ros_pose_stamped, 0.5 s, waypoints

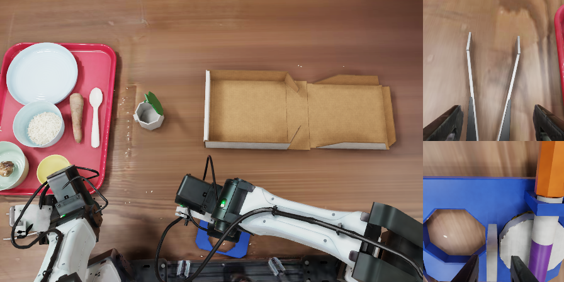R 121 17 63, 1 3 -100, 96 -26 0, 23. L 125 432 45, 0 76 -65, 99 7 8, 54. Camera 45 44 905, 29 0 -96, -2 -100 -1
right_pose: {position: {x: 0.1214, y: 0.0170, z: 0.0626}, orientation: {x: -0.795, y: -0.607, z: -0.015, w: 0.008}}
right_gripper: {position: 0.0231}
left_pose: {position: {x: 0.1248, y: 0.4322, z: 0.0450}, orientation: {x: -0.607, y: -0.675, z: -0.310, w: 0.282}}
left_gripper: {position: 0.0537}

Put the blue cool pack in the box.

right_pose: {position: {x: 0.1197, y: 0.0136, z: 0.0432}, orientation: {x: -0.794, y: -0.608, z: 0.003, w: -0.001}}
right_gripper: {position: 0.0223}
left_pose: {position: {x: 0.1217, y: 0.4487, z: 0.0175}, orientation: {x: -0.639, y: -0.659, z: -0.277, w: 0.285}}
left_gripper: {position: 0.0544}
